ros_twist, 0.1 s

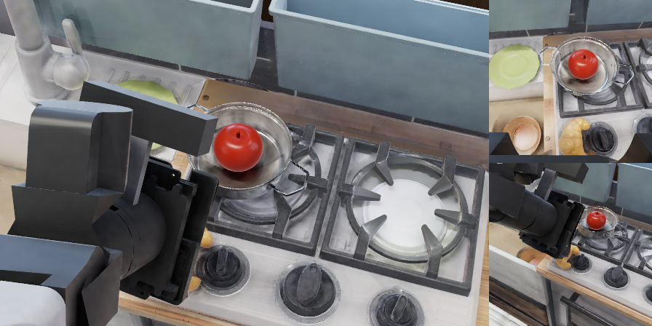R 255 13 41, 68 -8 -72, -11 -99 1, 45. Camera 5 -132 595, 54 15 -83, 28 -96 0

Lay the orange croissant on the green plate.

twist: {linear: {x: 0.008, y: -0.004, z: -0.029}, angular: {x: 0.02, y: -0.02, z: 0.00}}
gripper: {position: 0.044}
